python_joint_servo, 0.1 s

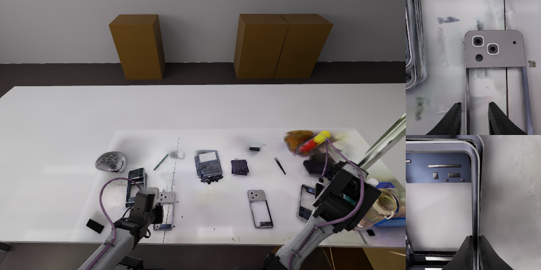R joints -48 122 89 -58 0 -22, 260 -521 34, -2 2 -100, -44 -90 -1, 4. L joints -13 54 18 -17 -5 -11, 237 192 58, 59 -4 -81, -1 -100 4, 23. Camera -88 -1 843, 69 -1 -72, -2 -100 0
right.servo_j([-0.842, 2.134, 1.549, -1.016, 0.005, -0.382])
right.gripper.move(0.004)
left.servo_j([-0.224, 0.947, 0.306, -0.303, -0.089, -0.194])
left.gripper.move(0.023)

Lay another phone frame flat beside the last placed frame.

right.gripper.move(0.000)
left.servo_j([-0.225, 0.940, 0.301, -0.297, -0.088, -0.195])
left.gripper.move(0.024)
